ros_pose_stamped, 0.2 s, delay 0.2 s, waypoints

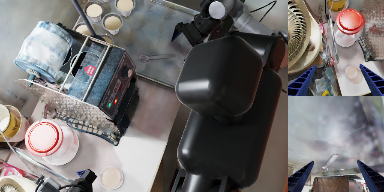R 204 -368 40, 35 34 -87, -80 60 -9, 103. L 352 322 314, 58 -15 -80, -25 -97 0, 103. Camera 139 238 1221, 11 -28 -95, -93 -36 0
right_pose: {position: {x: 0.2039, y: -0.3684, z: 0.0397}, orientation: {x: -0.442, y: 0.861, z: 0.073, w: 0.241}}
right_gripper: {position: 0.1034}
left_pose: {position: {x: 0.3520, y: 0.3224, z: 0.3136}, orientation: {x: 0.942, y: -0.120, z: 0.313, w: 0.039}}
left_gripper: {position: 0.1034}

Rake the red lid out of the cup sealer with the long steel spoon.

right_pose: {position: {x: 0.2025, y: -0.3701, z: 0.0377}, orientation: {x: -0.351, y: 0.902, z: 0.069, w: 0.244}}
right_gripper: {position: 0.0589}
